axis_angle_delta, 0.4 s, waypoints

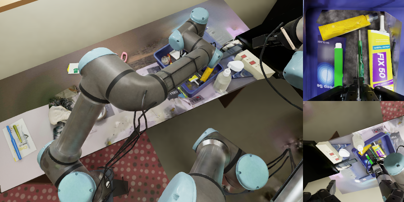R 375 -373 433, 48 -2 -88, 1 100 -2, 87. L 607 -216 40, 0 -1 -100, -54 84 0, 5. Camera -12 35 957, 39 -2 -92, -10 -100 -2

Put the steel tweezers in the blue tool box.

left position: -0.1 0.0 -0.5; rotation: 0.02 0.98 -0.21 0.1; gripper: 1.7
